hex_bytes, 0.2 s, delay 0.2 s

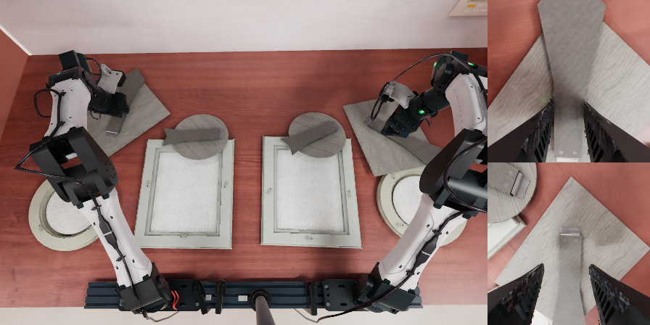R 412 737 387, -22 97 10, 64 7 77, 66. L -397 770 464, 5 95 32, 98 2 -20, 40. Camera 795, -1 94 34, 100 2 0

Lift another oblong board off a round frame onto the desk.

7EB80582A80B8037FC470808804800800800800FFF
